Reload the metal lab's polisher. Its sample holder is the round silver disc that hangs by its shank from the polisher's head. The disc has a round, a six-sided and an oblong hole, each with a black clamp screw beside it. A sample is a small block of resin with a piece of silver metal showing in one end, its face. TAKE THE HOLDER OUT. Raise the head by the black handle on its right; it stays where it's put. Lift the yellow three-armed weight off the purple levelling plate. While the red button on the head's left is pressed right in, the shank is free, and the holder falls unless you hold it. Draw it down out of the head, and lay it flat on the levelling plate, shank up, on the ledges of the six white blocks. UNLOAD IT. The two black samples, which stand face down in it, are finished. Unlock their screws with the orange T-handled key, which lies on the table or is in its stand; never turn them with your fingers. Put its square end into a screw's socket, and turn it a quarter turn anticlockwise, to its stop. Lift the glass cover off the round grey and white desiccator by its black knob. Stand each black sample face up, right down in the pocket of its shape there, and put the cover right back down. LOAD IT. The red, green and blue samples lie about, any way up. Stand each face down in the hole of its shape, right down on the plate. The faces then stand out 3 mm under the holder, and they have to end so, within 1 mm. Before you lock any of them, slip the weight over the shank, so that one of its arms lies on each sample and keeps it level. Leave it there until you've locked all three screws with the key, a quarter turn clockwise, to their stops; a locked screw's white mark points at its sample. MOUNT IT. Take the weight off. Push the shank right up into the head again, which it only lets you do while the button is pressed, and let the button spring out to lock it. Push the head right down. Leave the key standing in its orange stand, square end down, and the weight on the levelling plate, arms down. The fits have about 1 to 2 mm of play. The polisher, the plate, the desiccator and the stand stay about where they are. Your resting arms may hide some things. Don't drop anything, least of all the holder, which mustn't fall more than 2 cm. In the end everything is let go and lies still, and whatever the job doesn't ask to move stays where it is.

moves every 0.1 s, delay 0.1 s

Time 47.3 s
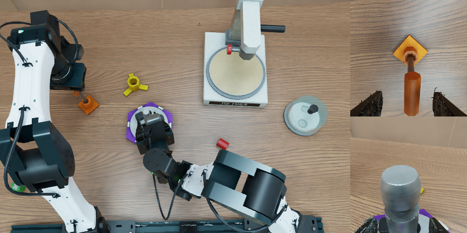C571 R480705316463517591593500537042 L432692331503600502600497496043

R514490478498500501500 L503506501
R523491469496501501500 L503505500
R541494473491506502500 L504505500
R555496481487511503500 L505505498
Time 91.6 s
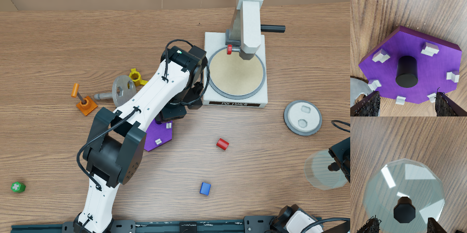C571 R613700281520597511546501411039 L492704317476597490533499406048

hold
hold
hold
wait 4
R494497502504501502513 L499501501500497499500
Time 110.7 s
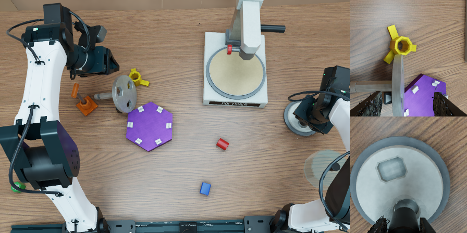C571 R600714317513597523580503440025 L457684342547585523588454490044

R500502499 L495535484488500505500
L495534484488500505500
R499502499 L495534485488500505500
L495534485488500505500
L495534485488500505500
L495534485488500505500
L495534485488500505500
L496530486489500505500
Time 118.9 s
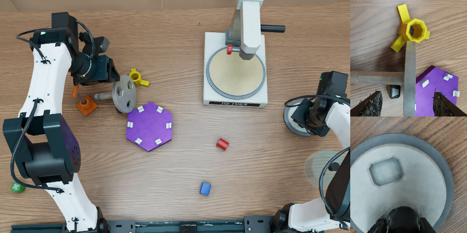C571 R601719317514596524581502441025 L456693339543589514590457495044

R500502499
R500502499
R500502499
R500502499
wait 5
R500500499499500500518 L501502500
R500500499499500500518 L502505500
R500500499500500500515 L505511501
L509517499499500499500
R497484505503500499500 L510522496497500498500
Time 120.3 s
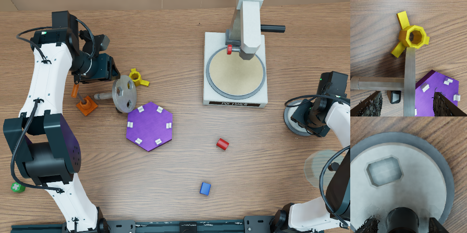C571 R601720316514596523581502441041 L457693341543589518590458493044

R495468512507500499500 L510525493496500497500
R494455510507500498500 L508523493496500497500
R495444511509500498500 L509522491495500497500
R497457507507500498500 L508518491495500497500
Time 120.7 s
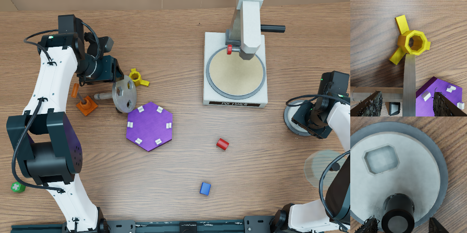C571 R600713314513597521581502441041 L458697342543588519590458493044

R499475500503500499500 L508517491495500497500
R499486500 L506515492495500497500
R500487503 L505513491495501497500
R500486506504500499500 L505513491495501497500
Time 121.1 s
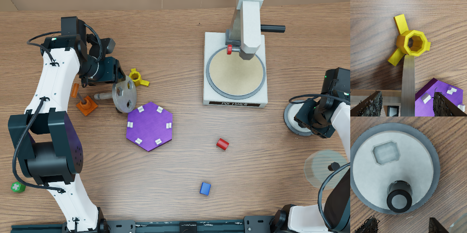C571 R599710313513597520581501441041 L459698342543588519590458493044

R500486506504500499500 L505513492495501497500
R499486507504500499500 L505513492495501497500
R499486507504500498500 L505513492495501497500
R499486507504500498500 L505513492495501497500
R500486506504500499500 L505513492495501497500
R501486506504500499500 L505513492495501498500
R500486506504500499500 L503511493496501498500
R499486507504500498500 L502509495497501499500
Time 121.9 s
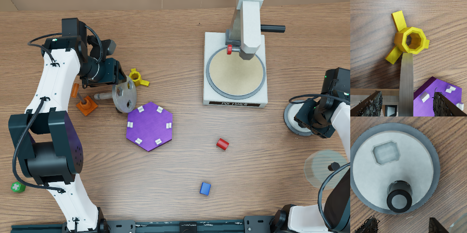C571 R599710313513597520581501441041 L460699341544588517590456493044

R499486507504500498500 L501509496
R500486506504500499500 L501508497
R501486506504500499500 L501508497
R500486506504500498500 L501508497
R499486507504500498500 L501508497
R500486506504500499500 L501508497
R501486506504500499500 L501508497
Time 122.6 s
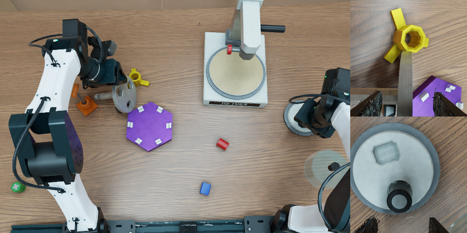C571 R599710312513597520581501441041 L460700340545588517589456494044

R500486506504500499500 L501507498
R499486507504500498500 L500506498
R499486507504500498500 L500506499
R500486506504500499500 L500506499
R501486506504500499500 L500506499
R500486506504500498500 L500506499
R500486507504500498500 L501506499
R500486506504500499500 L500506499
R500486506504500499500 L500504499500500500500
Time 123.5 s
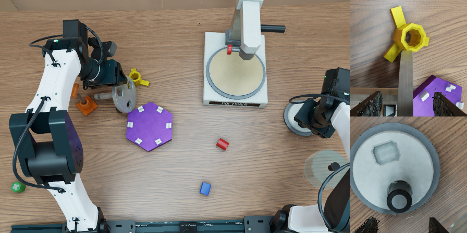C571 R599710312513597520581501441041 L460700340545588516589456494044

R500486507504500499500 L500503499
R500486507504500498500 L500502499
R500486507504500498500
R500486506504500499500
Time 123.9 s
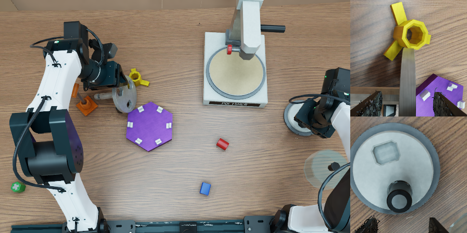C571 R599710312513597520581501441041 L460701339545588515589455494044

R500486506504500499500
R500486507504500499500
R499486507504500498500
R499486507504500498500
R500486506504500499500
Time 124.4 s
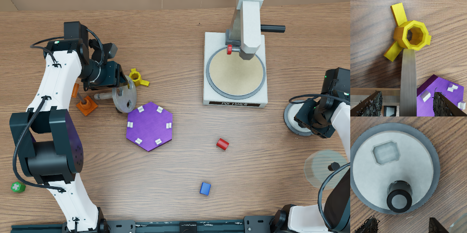C571 R599710312513597520581501441041 L460702340545588516589455494044

R501486506504500499500
R500486506504500498500
R499486507504500498500
R500486506504500499500
R501486506504500499500
R500486506504500499500
R499486507504500498500
R499486507504500498500
R500486506504500499500
R501486506504500499500
R500486506504500499500
R499486507504500498500
R499486507504500498500
R500486506504500499500
R501486506504500499500
R500486506504500499500
R499486507504500498500 L500499500501500500460
R499486507504500498500 L500499500500500500460
R500486506504500499500 L500500500500500500479
R501486506504500499500 L499500500500500500489
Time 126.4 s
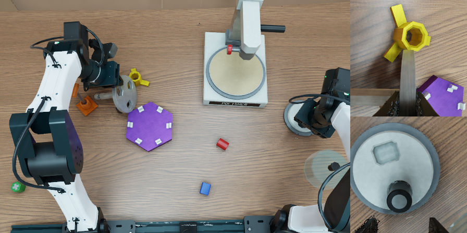C571 R599710312513597520581501441042 L460701340545588516589455494012

R500486506504500499500 L499500500500500500489
R499486507504500499500 L499500500500500500489
R499486507504500498500
R500486507504500498500
R500486506504500499500
R501486506504500499500
R500486507504500499500
R500486507504500498500
R499486507504500498500
R500486507504500499500
R501486506504500499500
R500486506504500499500
R499486507504500498500
R499486507504500498500
R500486506504500499500
R501486506504500499500
R500486506504500499500
R499486507504500498500
R499486507504500498500
R500486506504500499500
R501486506504500499500
R500486506504500499500
R500486507504500498500
R499486507504500498500
R500486507504500499500
R501486506504500499500
R500486506504500498500
R499486507504500498500
R500486507504500499500
R501486506504500499500
R500486506504500499500
R499486507504500499500
R499486507504500498500
R500486507504500498500 L504476506505500498490
R500486506504500499500 L507453511511500495490
R501486506504500499500 L506445511511500495490
R500486507504500498500 L505441511512500496490
R499486507504500498500 L505442509510500496490
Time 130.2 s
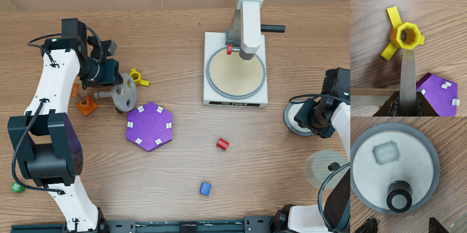C571 R599710312513597520581501441042 L461694340546587519589455492012

R500486507504500499500 L505448506508500497490
R501486506504500499500 L505452505507500497490
R500486506504500499500 L504453505507500497490
R500486507504500498500 L500478502501499499490
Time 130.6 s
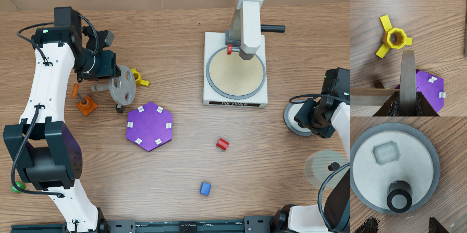C571 R599710312513597520581501441042 L461684340546587519589454491012

R499486507504500498500 L496503501496499502490
R500486506504500499500 L497509500496499502490
R501486506504500499500 L497508503497499502490
R500486506504500499500 L498506505
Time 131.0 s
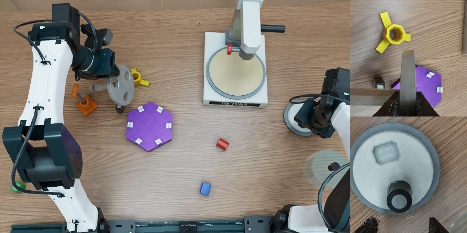C571 R599710312513597520581501441042 L460684339545588517589456492012

R499486507504500498500 L499505505
R499486507504500498500 L500504505
R500486506504500499500 L500503505
R501486506504500499500 L499503505
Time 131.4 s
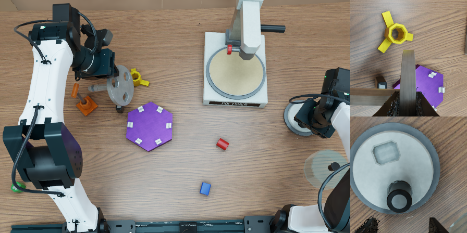C571 R599710312513597520581501441042 L460684339544588517590456492012

R500486506504500499500 L499503505
R499486507504500498500 L500503505
R499486507504500498500 L500503505
R500486506504500499500 L500503505
R501486506504500499500 L500503505
R500486506504500499500 L500503505
R499486507504500498500 L499502504
R499486507504500498500 L499500503
R500487506504500499500 L500498502
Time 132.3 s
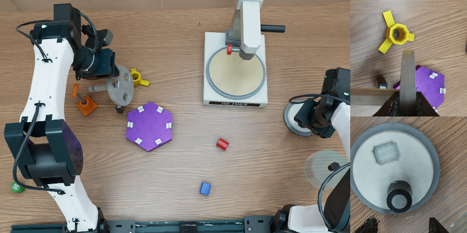C571 R599710312513597520581501441042 L460686339545588515590456493012

R501486506504500499500 L500498502
R500486506504500499500 L500498502
R499486507504500498500 L500498502
R499486507504500498500 L500498502
R500486506504500499500 L500498502
R501486506504500499500 L500499501
R500486506504500499500
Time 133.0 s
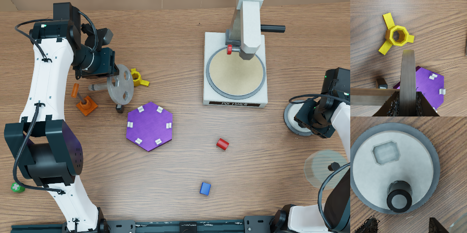C571 R599710312513597520581501441042 L460685340544588516590456493012

R499486507504500498500
R499486507504500498500
R500486506504500499500 L499501494
R501486506504500499500 L499501488
R500486506504500499500 L498502472499501500490
R500486507504500498500 L497500458498503500490
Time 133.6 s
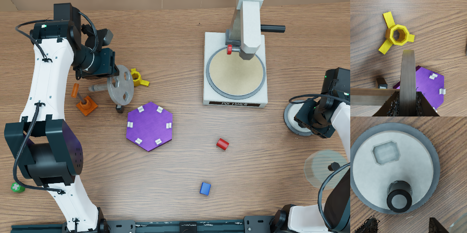C571 R599710312513597520581501441042 L460688338545588513589456494012

R499486507504500498500 L495491448500503501490
R500486507504500499500 L493485445503504501490
R501486506504500499500 L493488441503505502490
R500486506504500499500 L493493440502505502490
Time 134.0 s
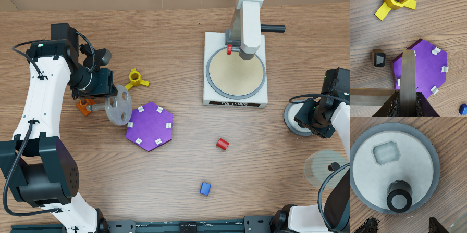C571 R599710312513597520581501441042 L459686321545589510589456494012

R499486507504500498500 L493498439500506502490
R499486507504500498500 L492500439499506502490
R500486506504500499500 L492502439499507502490
R501486506504500499500 L492503439499507502490
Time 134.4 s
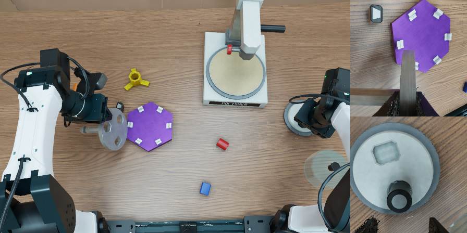C571 R599710312513597520581501441042 L456686303544590506590456492012

R500486506504500499500 L492504439498508502490
R499486507504500498500 L491505439498509502490
R499486507504500498500 L489507445496511502490
R500486506504500499500 L487509450495513503490
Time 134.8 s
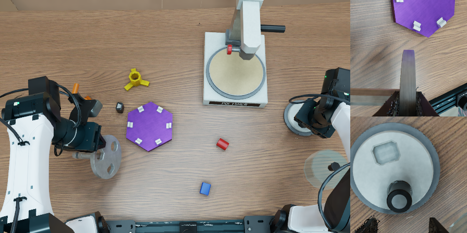C571 R599710312513597520581501441042 L453685285543590500590457490012

R501486506504500499500 L486512471493516503490
R501486506504500498500 L485512488492517504490
R500486507504500498500 L486512514491516503490
R499486507504500499500 L487509533492514503490
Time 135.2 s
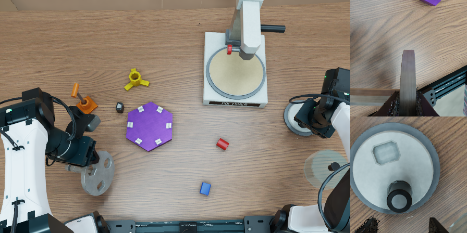C571 R599710312513597520581501441042 L449688281541590487589457482012

R500486506504500499500 L491510538495511503490
R500486506504500499500 L495512533496509502490
R500486507504500498500 L497517519497506502490
R500486507504500498500 L498521511498505502490
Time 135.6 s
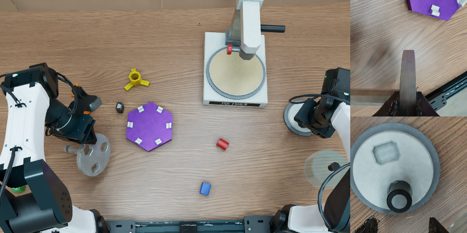C571 R599710312513597520581501441042 L446692295538590481588458476012

R500486507504500499500 L499519501497504501490
R500486506504500499500 L500516495497503501490
R500486507504500499500 L501512492497503501490
R500486507504500498500 L501509490496503501490
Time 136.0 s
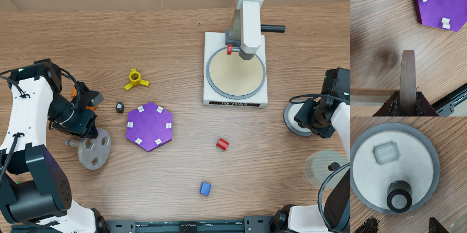C571 R599710312513597520581501441042 L446695298537591482588459475012

R500486507504500498500 L502508488495503500490
R500486507504500499500 L502508488496503500490
R500486506504500499500 L502508488496503500490
R500486507504500499500 L502508488496503500490
R500486507504500498500 L502508488496503500490
R500486507504500498500 L502508488496503500490
R500486507504500499500 L501505491497502501490
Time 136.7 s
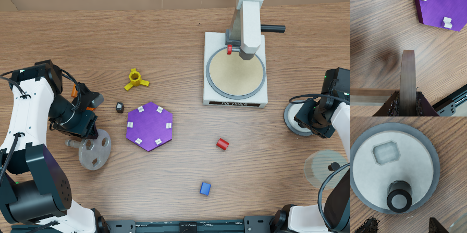C571 R599710312513597520581501441042 L446697297537590479587458475012

R500486506504500499500 L500502495
R500486507504500499500 L500501498
R499486507504500498500
R500486507504500498500
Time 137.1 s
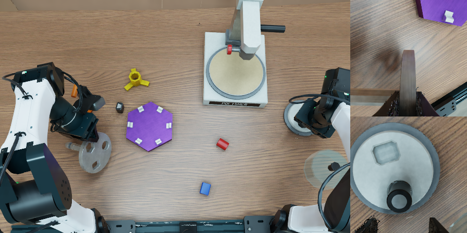C571 R599710312513597520581501441042 L446697296536590478587459474012

R500486506504500499500
R501486506504500499500 L500500498
R500486506504500498500
R499486507504500498500
R500486507504500499500
R501486506504500499500
R500486507504500498500
R499486507504500498500
R500486506504500499500
R501486506504500499500
R500487506504500498500
R499486507504500498500
R500486506504500499500 L500502500
R501486506504500499500 L500505500500500499490
R500486506504500499500 L499507500
R499486507504500499500 L499508501
R499486507504500498500 L499509501
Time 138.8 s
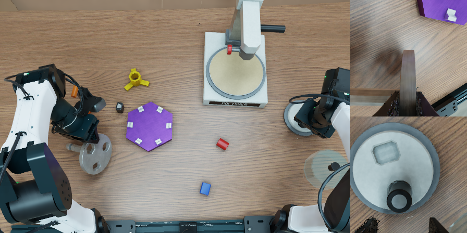C571 R599710312513597520581501441042 L446699295536591478587459474012

R500486507504500498500 L498510500
R500487506504500499500 L498511500498500498490
R501487506504500499500 L498511500498500498490
R500486506504500499500 L498513500498500498490
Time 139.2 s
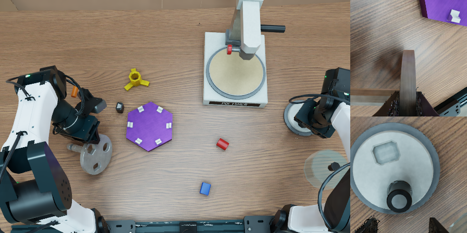C571 R599710312513597520581501441042 L446701296536591478587459473012

R499486507504500498500 L498514498497500499490
R499486507504500499500 L498511498497500499490
R500486506504500499500 L498508498497500499490
R500487506504500499500 L497507499
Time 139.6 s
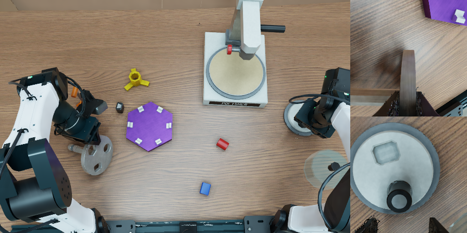C571 R599710312513597520581501441042 L446703295536590478587459473012

R500486507504500498500 L497507499
R499486507504500499500 L497507499
R500487507504500499500 L497507499
R500486507504500498500 L497507499
R500486506504500499500 L498506499
R500486506504500499500 L498506499
R500487506504500499500 L498506499
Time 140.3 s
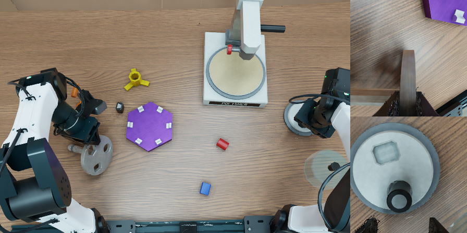C571 R599710312513597520581501441042 L446703295537590478587458474012

R499486507504500498500 L498506499
R499486507504500499500 L498506499
R500486507504500499500 L498506499
R500486507504500499500 L498506499
R500486507504500498500 L498506499
R500486507504500498500 L498506499
R500486507504500499500 L498506499
R500486506504500499500 L498506499
R500486507504500499500 L498506499
R500486507504500498500 L498506499
R500486507504500498500 L498506499
R500486507504500499500 L498506499
R500486506504500499500 L498506499
R500486507504500499500 L498506499
R500486507504500498500 L498506499
R492489506503497499512 L499505499
R485493505503493500512 L499503500499500500490
R465495506503485501506 L499501500
R448498505503477502500 L499500500
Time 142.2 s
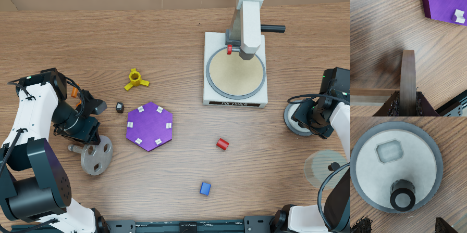C571 R596711312512597520584501445053 L446703295537590478587458474012

R431493509506470502500 L499500500500500500533
R423489512509466503500 L499500500500500500533
R418485513510464504500 L499500500500500500523
R417485512509463504500
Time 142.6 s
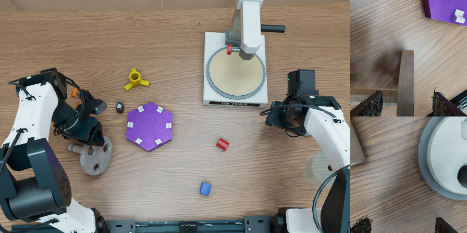C571 R573712315502597526597504478053 L446703295537590478587458474044

R417485511509463504500
R416484513509462504500
R415483515509462505500 L494492504502500500500
R413482517509462505500 L489485508503500500500
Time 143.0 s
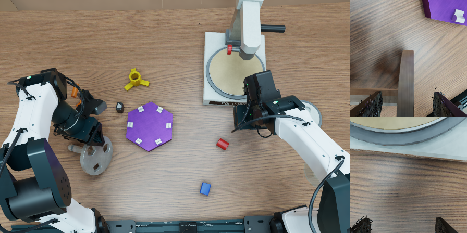C571 R547710316488595529598507518053 L446702295537590477587457474044

R412482516509462505500 L486474513504500501500
R411482515509462505500 L484468516505501501500
R411483514509461506500 L480469513502499501500
R410483512509461506500 L476473511501496501500
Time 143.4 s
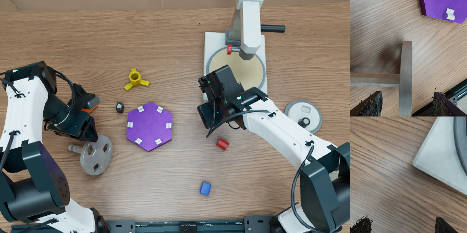C571 R521709320473593527583508555053 L442692297539590479586457474044

R410483511509460506500 L472488506496487501500
R408482510509459506500 L471500501492480501500
R409482508509459506500 L472511497485469500500
R410484506508458506500 L475516495481461499500
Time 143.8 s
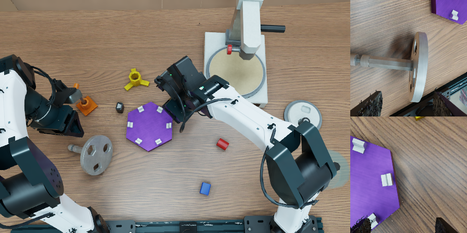C571 R494707325460590520555506583053 L433691296543588479589454494044

R417489504508462505500 L479515496479455499500
R423494503507465506500 L484513497479452498500
R439502500505474505500 L489512498478451498500
R450508499504481505500 L491512498477450497500
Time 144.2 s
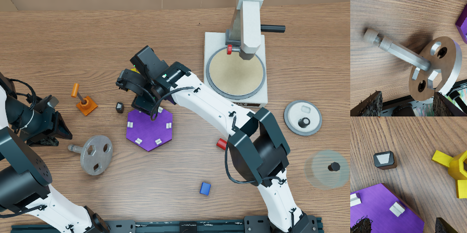C571 R471709329453588509524502597053 L425695294553583482580458542044

R467508496502488503500 L493513499477449496500
R476505495502493503500 L493513500476448496500
R483497495501495503500 L498514500478453496500
R485491496501496504500 L503516501480457496500
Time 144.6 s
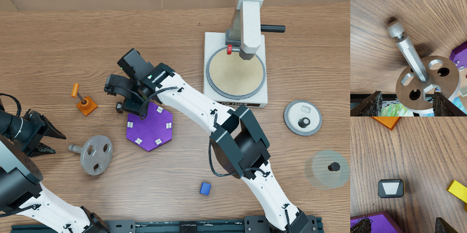C571 R466715328453588506517502599053 L422699293560579493548470582044

R486490497501497504500 L511520501485468496500
R487490496501497504500 L517521502488476496500
R487490496501497504500 L518517502492485497500
R487490496501497503500 L518512502495491498500
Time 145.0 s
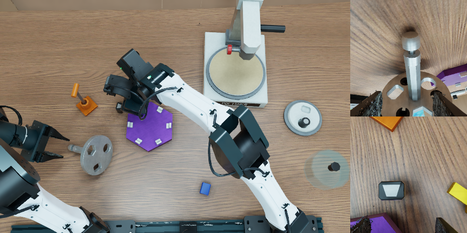C571 R465715328452588506516502599053 L424707292564577499524481595044

R487490496501497503500 L513505503498495498500
R487490497501497504500 L509500503499497499500
R487491496501497503500 L504498504
R488492496501497503500 L504498504
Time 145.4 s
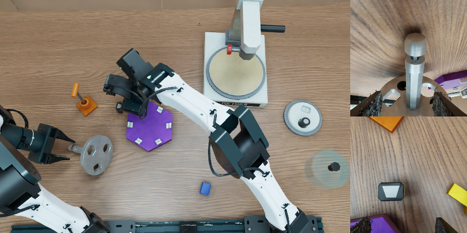C571 R465714329452588506516502599053 L427709292565576498522484596044

R488492496501497503500 L504498504
R488491496501498503500 L504498504
R488491496501498503500 L504498504
R488492496501498503500 L504498504
